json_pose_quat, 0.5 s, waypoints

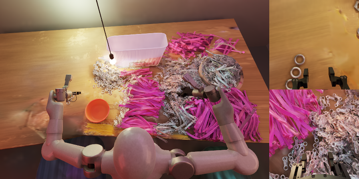R 460 -312 232, 39 41 -82, 73 -68 0, 42. L 486 518 72, 43 2 -90, 5 -100 0, 41. Camera 55 3 1198, 39 2 -92, 3 -100 -1
{"right": {"position": [0.460, -0.312, 0.232], "rotation": [0.117, -0.876, -0.380, -0.273], "gripper": 0.042}, "left": {"position": [0.486, 0.518, 0.072], "rotation": [0.006, -0.975, -0.023, -0.220], "gripper": 0.041}}

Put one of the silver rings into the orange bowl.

{"right": {"gripper": 0.043}, "left": {"position": [0.490, 0.566, 0.063], "rotation": [0.022, -0.976, -0.101, -0.191], "gripper": 0.042}}
